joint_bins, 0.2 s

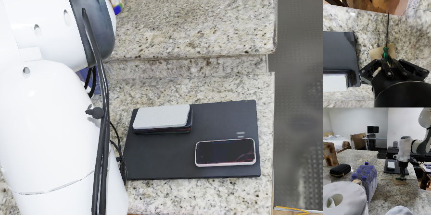R joints 7 22 21 -129 -13 149 41, 471 261 34, -3 2 -100, 5 100 1, 18. Camera -144 -184 789, 69 21 -69, 6 -97 -24

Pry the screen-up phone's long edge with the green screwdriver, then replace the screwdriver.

128 128 128 127 128 130 127 1
